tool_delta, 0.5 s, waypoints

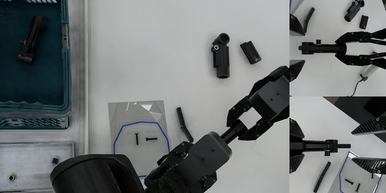R 387 732 163, -16 94 -31, -61 15 78, 30. L 292 722 90, 63 68 37, 62 -15 -77, 46. Camera 846, 23 93 28, 97 -24 0

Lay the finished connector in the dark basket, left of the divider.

R499501499499499499470 L494500565499502500501
